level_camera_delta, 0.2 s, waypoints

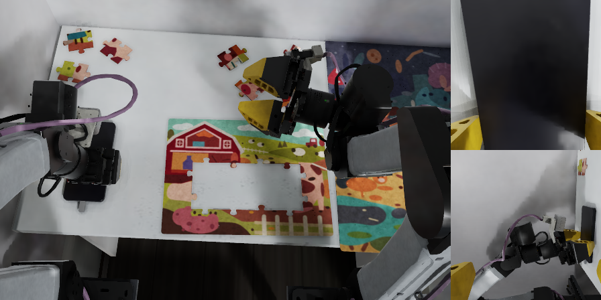R 62 565 337, -97 1 25, 0 100 -2, 94. L -222 717 259, 1 97 23, 100 0 -5, 74. Camera 730, 4 92 38, 100 -5 0

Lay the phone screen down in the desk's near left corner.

R500500500500500500501 L500502495498499500496
